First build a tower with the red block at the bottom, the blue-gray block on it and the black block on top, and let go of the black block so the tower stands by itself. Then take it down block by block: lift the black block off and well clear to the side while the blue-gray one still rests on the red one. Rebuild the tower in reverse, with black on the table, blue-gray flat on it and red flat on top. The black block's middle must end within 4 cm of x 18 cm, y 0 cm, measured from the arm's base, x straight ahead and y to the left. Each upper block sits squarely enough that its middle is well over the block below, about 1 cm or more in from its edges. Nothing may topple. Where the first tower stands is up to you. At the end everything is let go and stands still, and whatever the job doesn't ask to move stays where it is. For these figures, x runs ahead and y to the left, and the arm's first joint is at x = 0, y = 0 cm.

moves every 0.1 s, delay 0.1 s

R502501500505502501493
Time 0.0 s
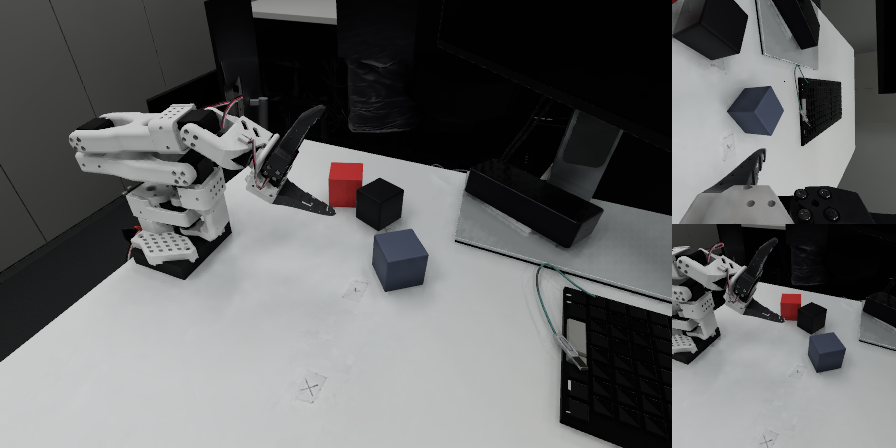C538 R501562337585550481456585527114

R503501500509504501493
R504501500513506502485
R505500500515508502489
R507501500515508502487
R507501501515508502492
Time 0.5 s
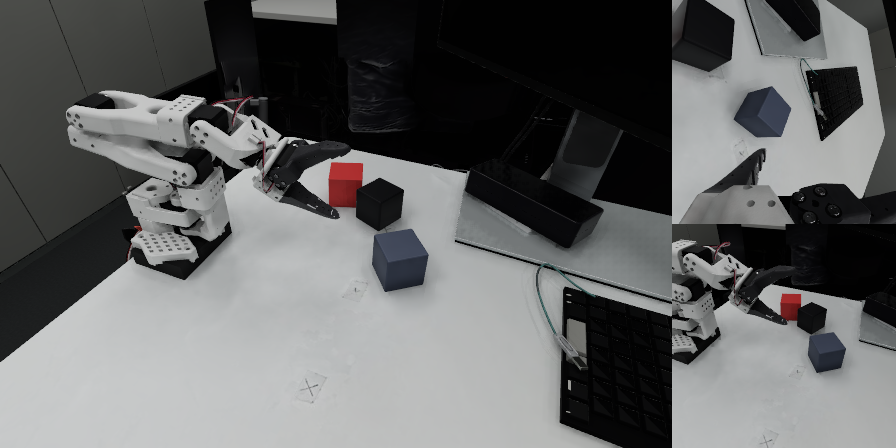C538 R502564337580557482456576549097

R507501501516509503488
R507500501515509503492
R508501501515509503488
R508501501515510503492
R508501501514510503495
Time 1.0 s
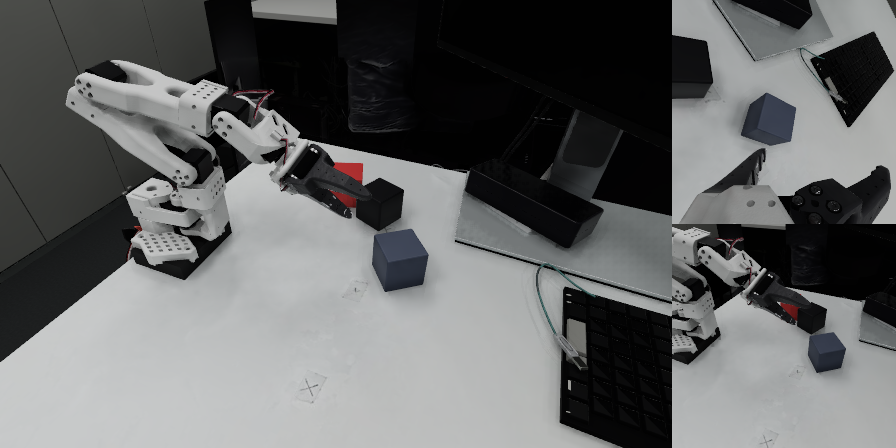C538 R505565336573567485465555575081

R507500501514510503500
R507501502514511503500
R507501502514511504500
R507502502513511505500
R508501502513512504500
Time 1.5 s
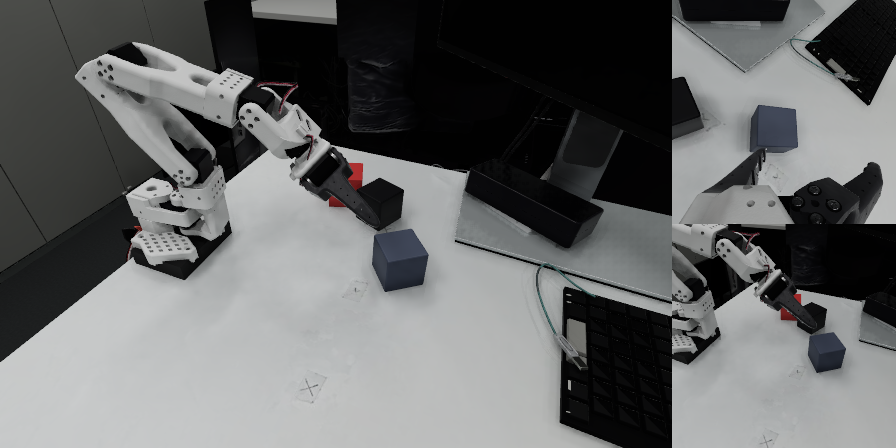C538 R509566337567573488481532593078

R507501501513512504500
R507501501512512504500
R507502502512513505500
R507502502512513505500
R507501502511513504500
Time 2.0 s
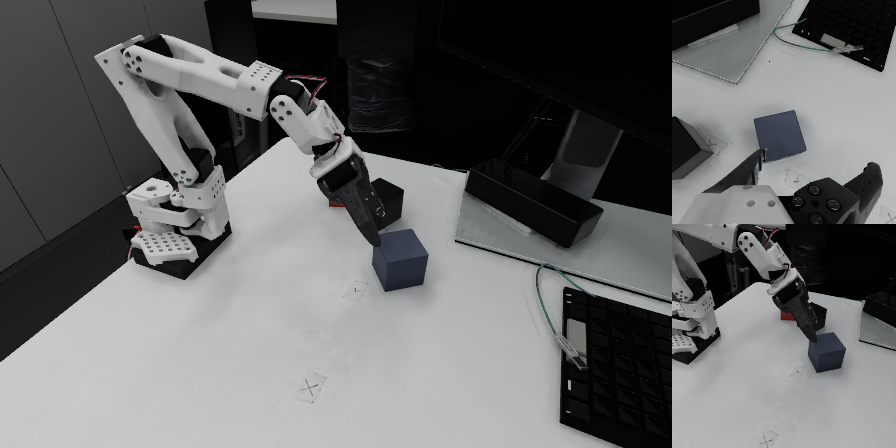C538 R513568337558581490504509600078

R507501502511513505500
R506502502511514505500
R507501502510514504500
R506501502510514505500
R506501502509515505500
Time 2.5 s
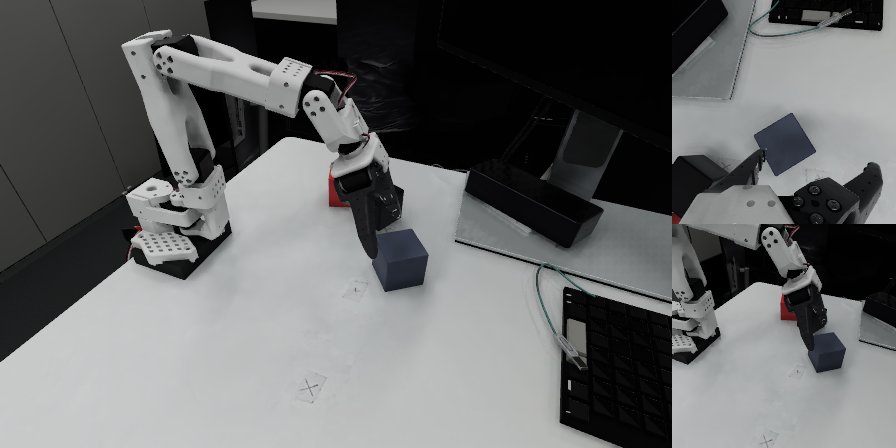C538 R516569337549587493531491595078

R507501502509515505500
R507502502509515505500
R506502502508515505500
R505501502508515505500
R505501502507515505500
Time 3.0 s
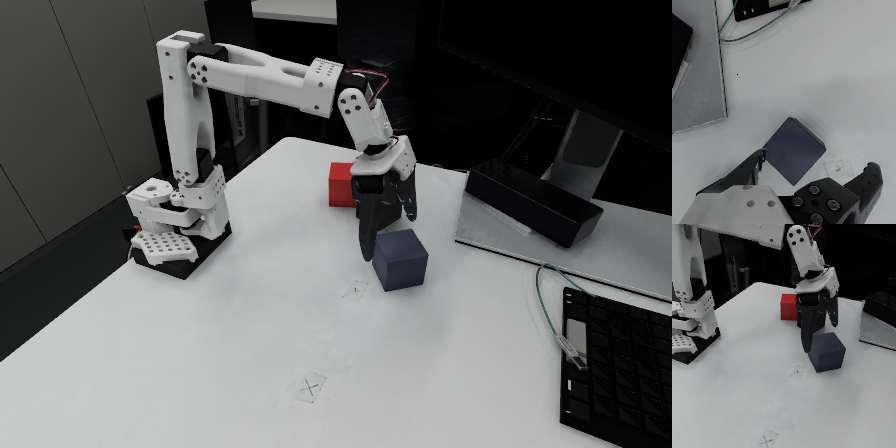C538 R519571337539592494558480579078

R506501502507516505500
R505502502507516505500
R504501502506516505500
R504501502506516506500
R504501502505516505500
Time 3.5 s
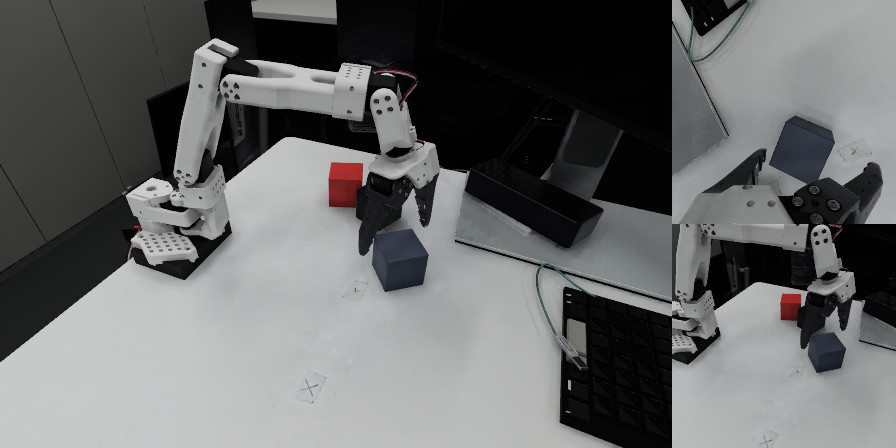C538 R521573337529596496581478554078

R503502502505515505500
R502502502504515505500
R501501502502509503500
hold
R500498501
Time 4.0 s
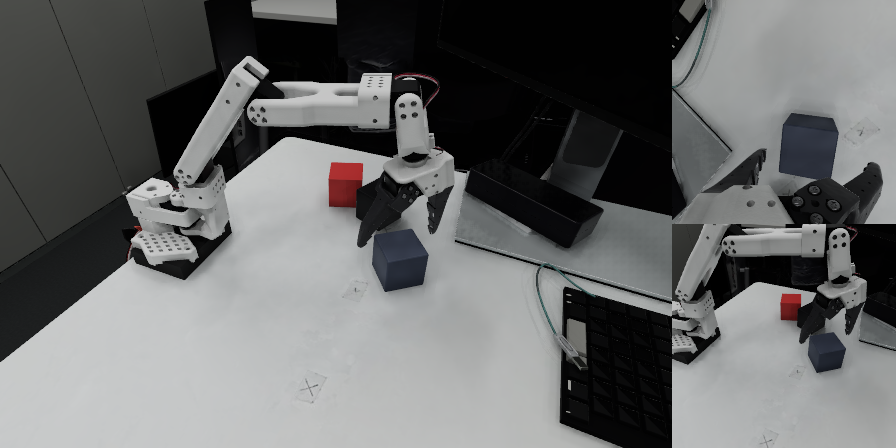C538 R522574338521598497593481533078

R500497501
R499498501
hold
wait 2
R500504499
R499509497
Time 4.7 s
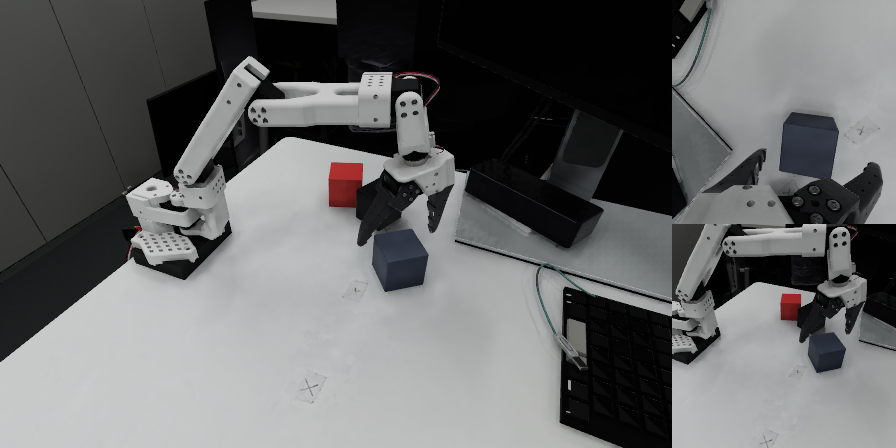C538 R522574338520598497593482533078

R499513498
R499513498
R499511498500501500500
R498508498
R496504497
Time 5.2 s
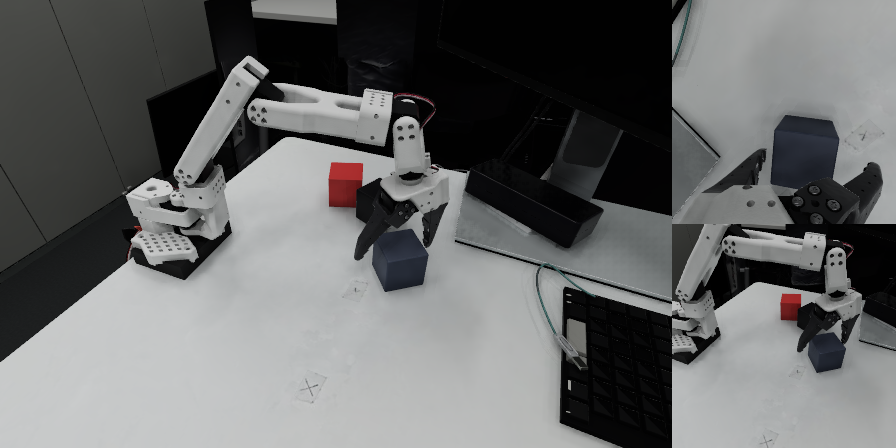C538 R522580338519598497593483533078

R493501496500502499500
R496499497500502499493
R499499498500501500493
R500500498500501500485
R500500498500501500485
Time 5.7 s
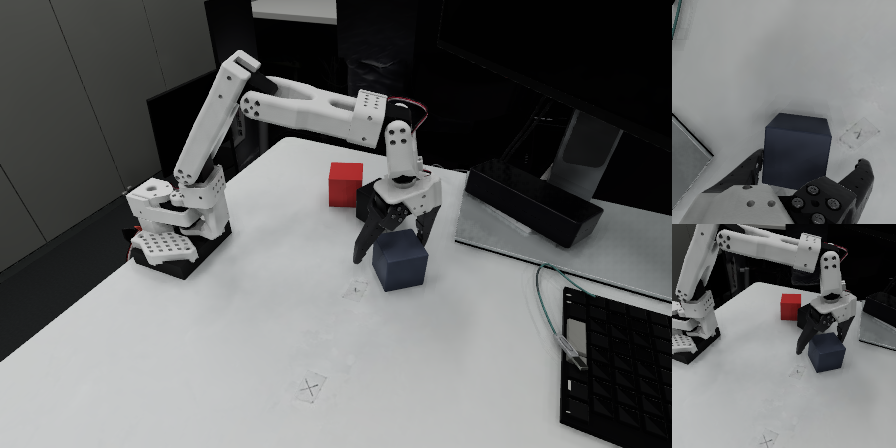C538 R520581338519598497593483533071

R499500498500501500485
R500500498500501499485
R500499498500500499485
R500499499500500500485
R500500499500500500485
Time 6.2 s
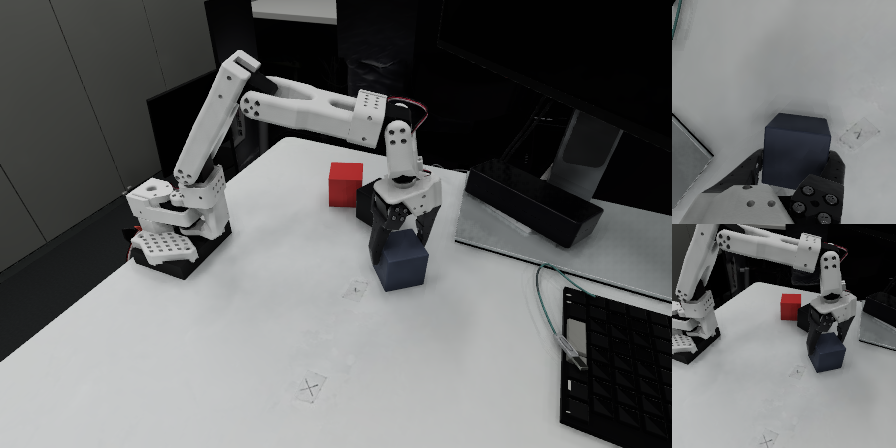C538 R520581338519598497593483533051

R500500499500500500493
R499500499500500500493
R499497499500500500493
R500493499
R501479501500499498490
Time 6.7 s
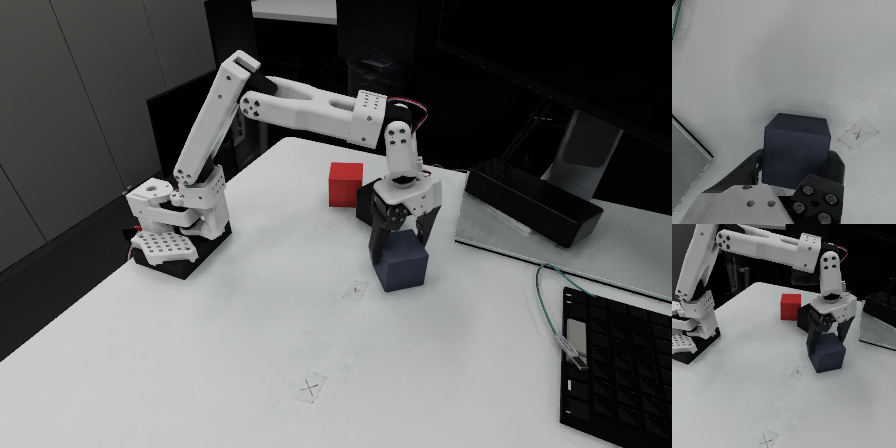C538 R520581338519598497593483532051

R502466503500499497490
R503458516499493494490
R502458529499488494490
R499468537500484495490
R498480537500484495490
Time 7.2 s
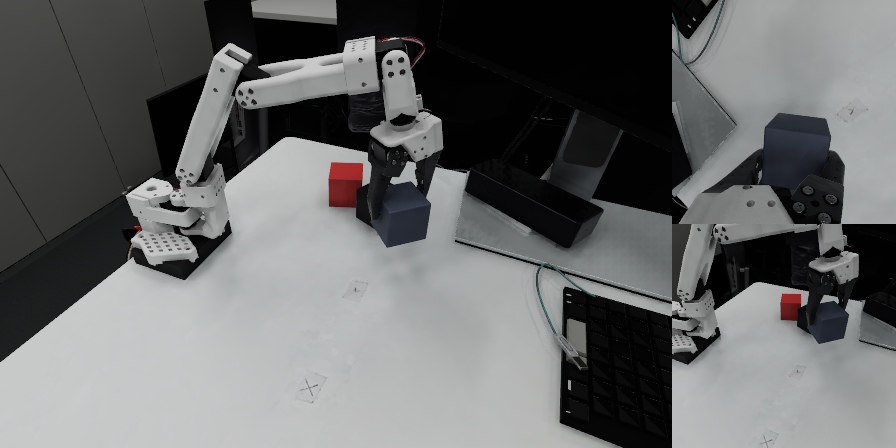C538 R519565344522597499589480540051

R495487533500486498490
R492490533500485499490
R490492535500484499490
R490494532500485498490
R487498530500486500490
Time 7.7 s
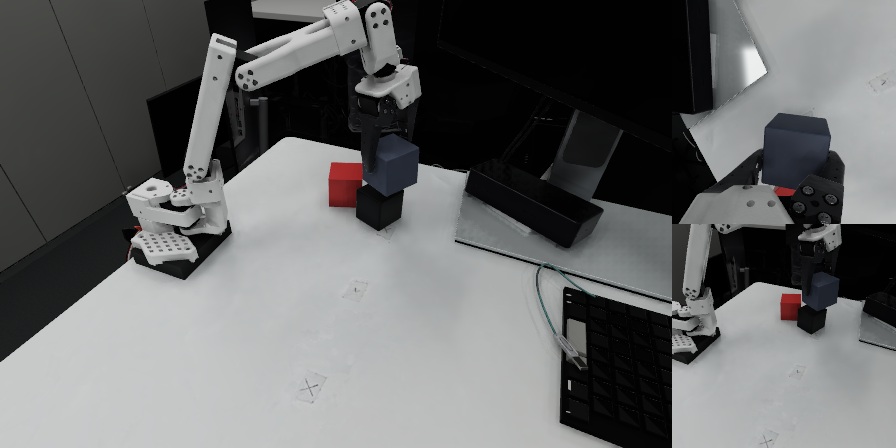C538 R516560360525597505576477561051

R484499532500484501490
R488498528500486500490
R488500523500488501490
R486502521499488501490
R486502521500488501490
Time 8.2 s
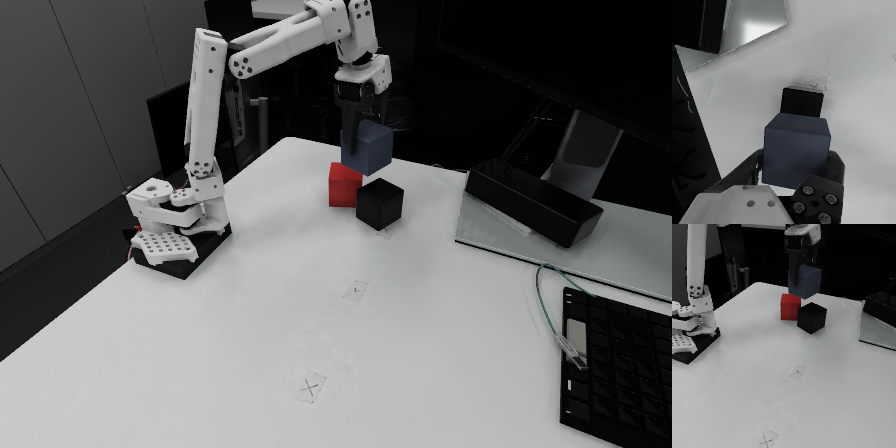C538 R509560372519598508562481576051

R490501517500491500490
R494500512500494499490
R495500509501495499490
R494501509500495499490
R493502509500494500490
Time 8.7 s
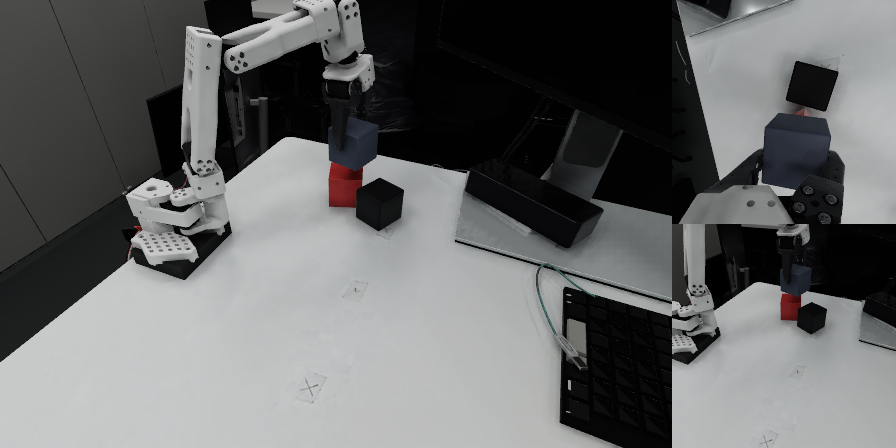C538 R506562378517598509554483583051

R494502508500495499490
R495501509501495499490
R495501509501495499490
R495501507500496500490
R497499505500497499490
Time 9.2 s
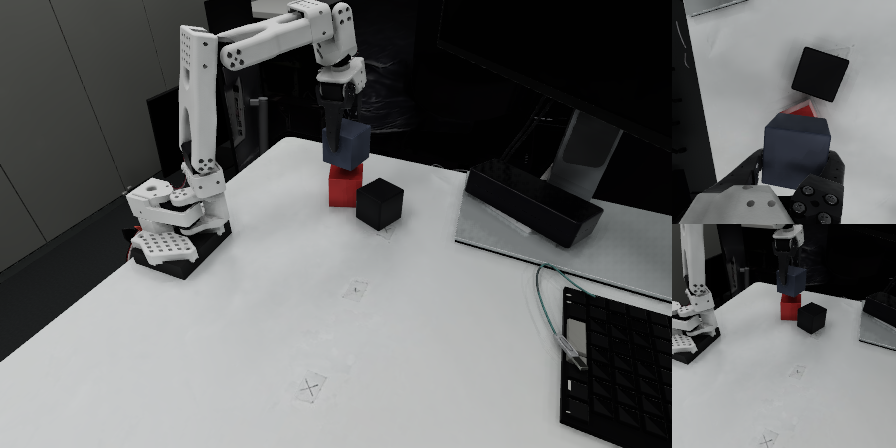C538 R503564380515598510549484586051

R498498504
R499499503
R499498503
R499498503
R499498504
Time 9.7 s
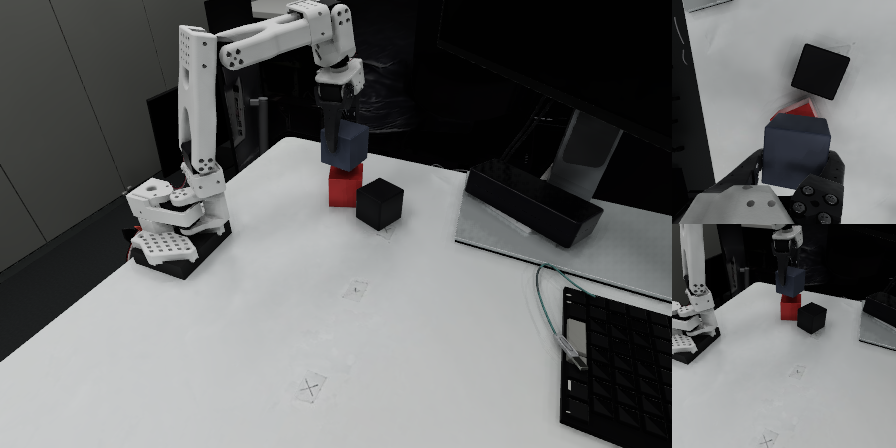C538 R503564381515598510548484586051

R499499502
hold
hold
hold
hold
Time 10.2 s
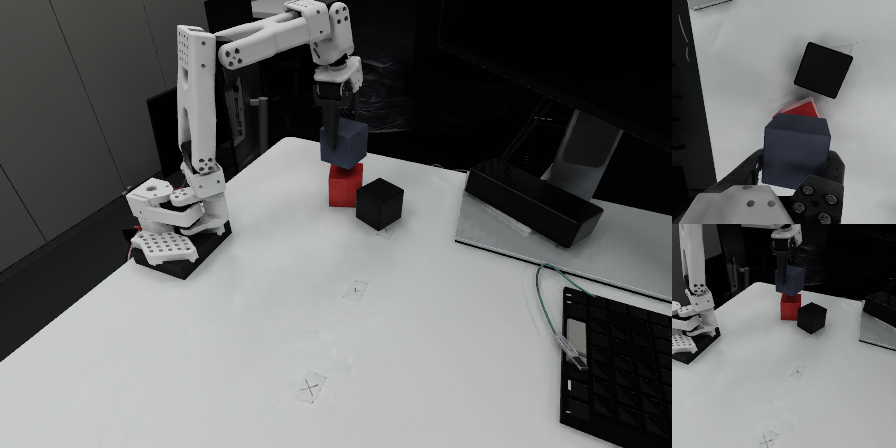C538 R503563381516598511547483586051

R500507501
R500515501
R499514500
R499509499
R500504500
hold
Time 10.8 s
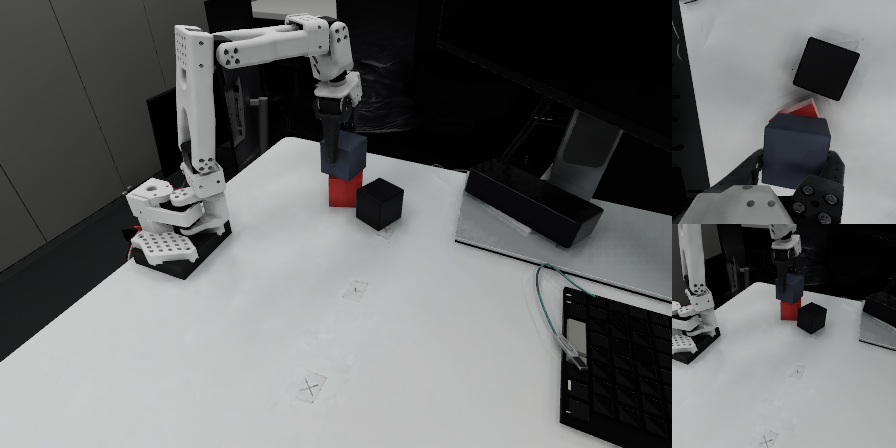C538 R503568382516598511547483587051

hold
hold
hold
R500500500500500500528
R500500500500500500528
R500500500500500501522
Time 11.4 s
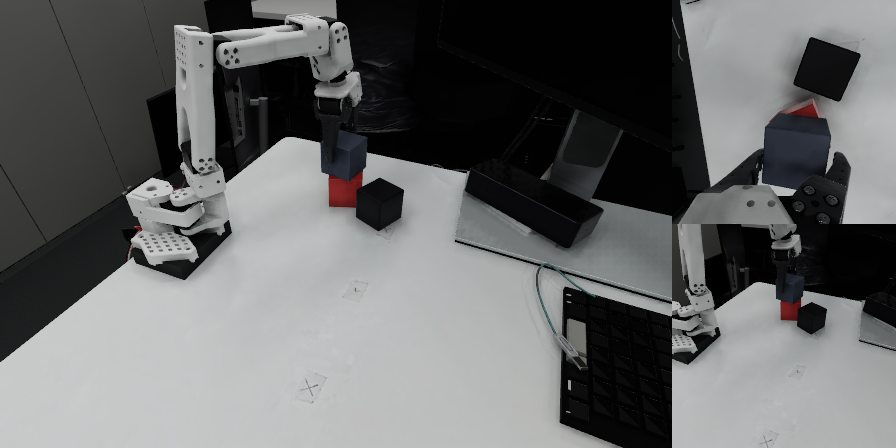C538 R503568382516598511547482587064

R500500500500500500505
hold
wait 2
R501499502
R503499504500499500500
R503489504
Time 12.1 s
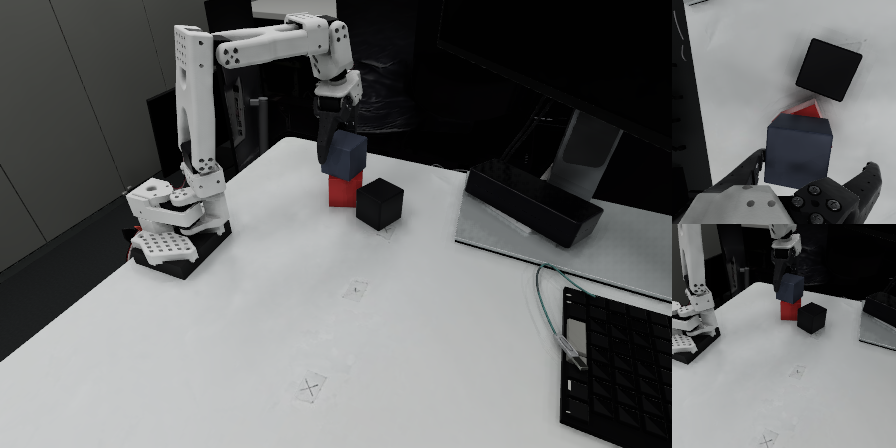C538 R503568382518598512546481587078

R500481500
R506481496501503498500
R511487493502506498500
R518497485502510497500
R524504478502514496500
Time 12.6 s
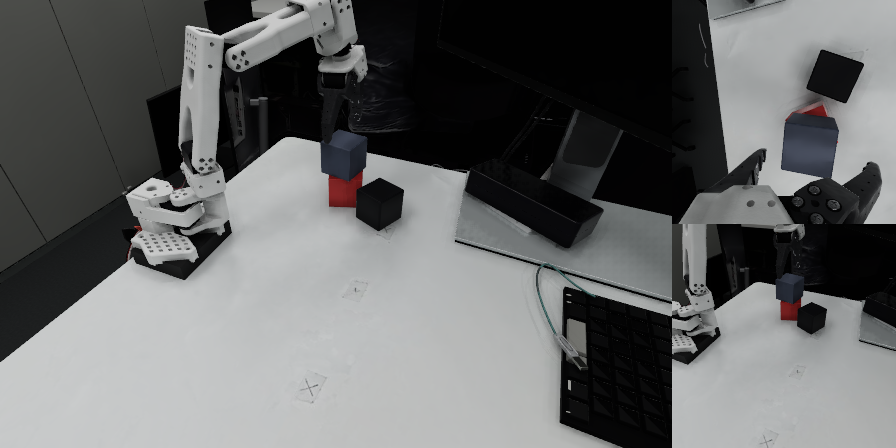C538 R506560382520597513548478585078

R523512476502514497500
R518516479501512497500
R513516482501510498500
R509510486500507499500
R507510490500505499500
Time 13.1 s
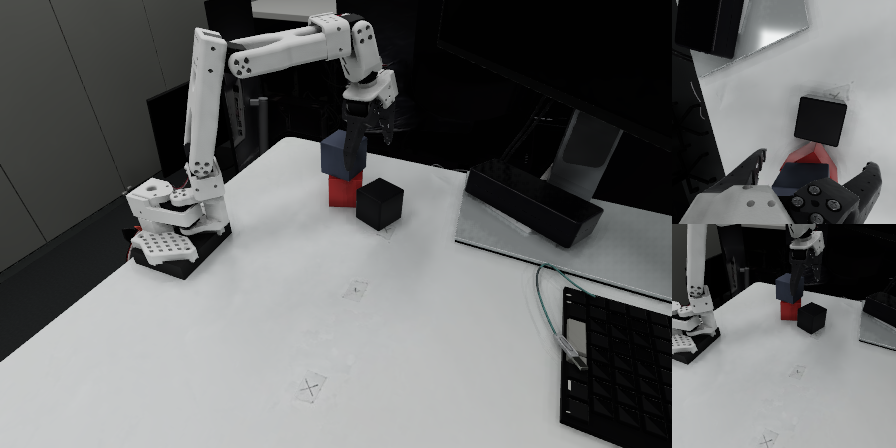C538 R515566373528595512561473574078

R505511492500504499500
R503512492500503500500
R503509493
R502508494500503500500
R503508494500503499500
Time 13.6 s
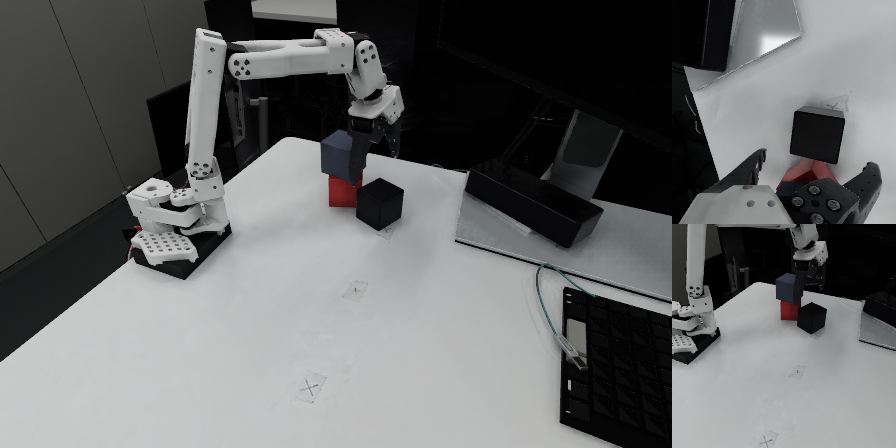C538 R517570371531594511563470571078

R502508494500503500500
R502507493500503500500
R502505495
R501503496
R501502496
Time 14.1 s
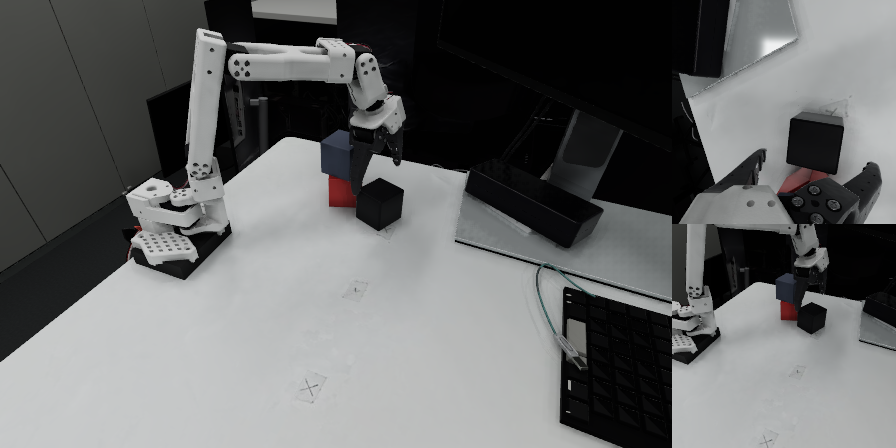C538 R518572370532594511564469570078

R501502496
R501502496
R500501498
hold
hold
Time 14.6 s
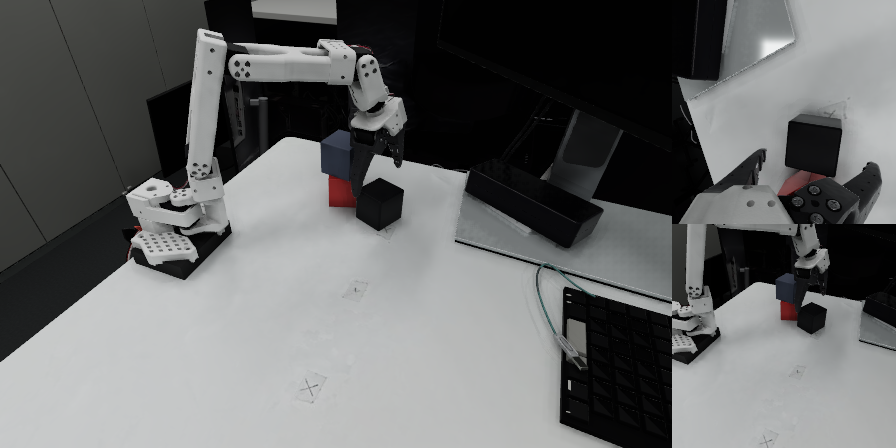C538 R518572370532594511565469569078

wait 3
R501506499
R501511499
R500514499
R500514500
R499511500
R498508499
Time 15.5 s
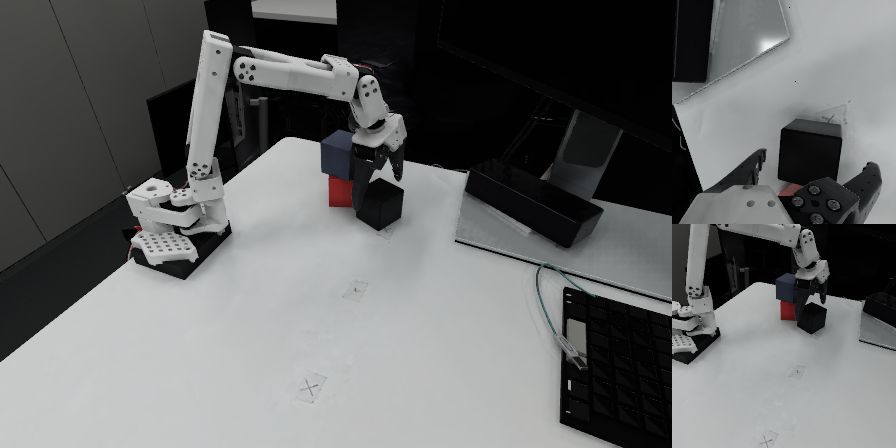C538 R518578369532594511566470569078

R497504498500501500500
R496501496
R497499497500501499493
R500497499501501499493
R501497500500500499485
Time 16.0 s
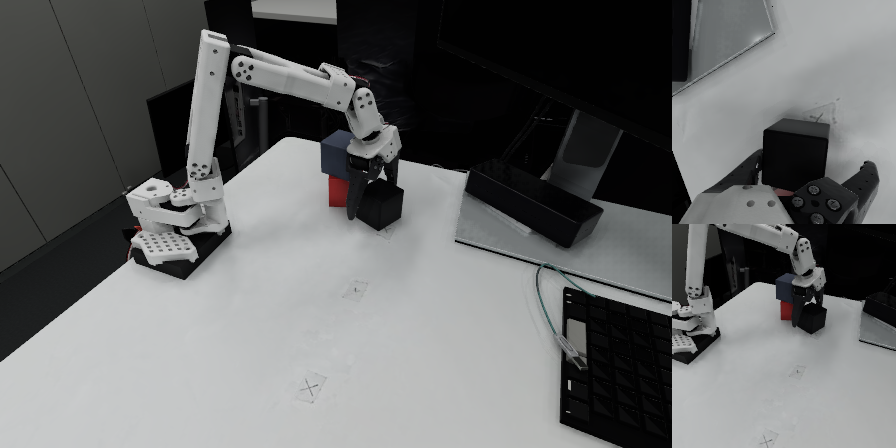C538 R516581368531595510567471569074

R501497500500500499485
R501498500500500499485
R501498500500500499485
R501498501500500499485
R501498500500500500485
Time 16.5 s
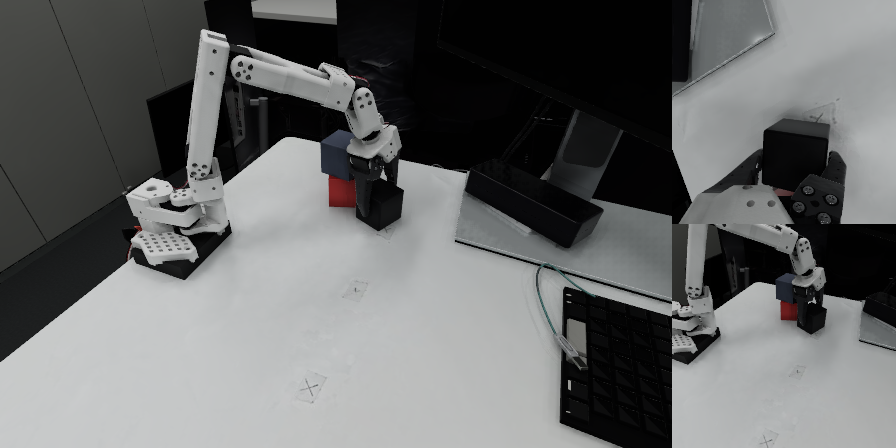C538 R516581368531595510567471568051

R501499501500500499485
R501499501500500499493
R500499500500500500493
R500496500500500500493
R500493500
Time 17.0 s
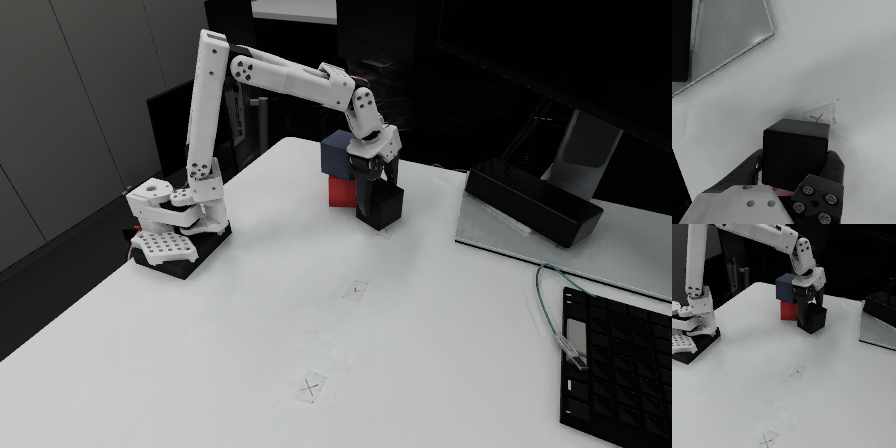C538 R516581368531595510567471568050

R501480500501500498490
R502469501502500495490
R503456502502500493490
R502449502502499493490
R500445507503497491490
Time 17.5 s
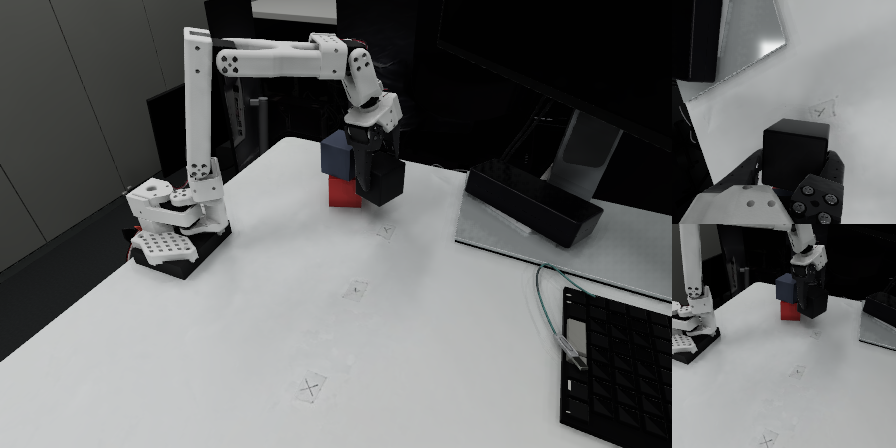C538 R516567368534593511566468568050

R495446511503495491490
R489458517503492492490
R485469524503488493490
R482487523501488498490
R485496519500490500490
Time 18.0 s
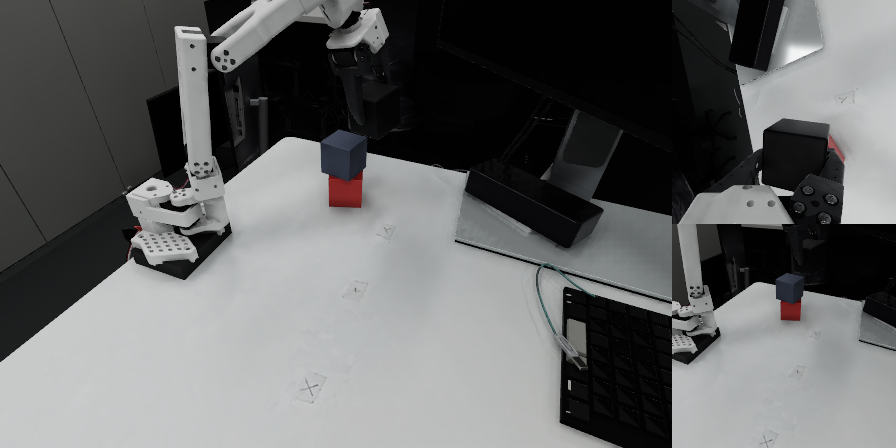C538 R512547374543588519554458573050

R486502515499491502490
R488502512499493502490
R490502509499495502490
R493504506499496502490
R494505505498496502490
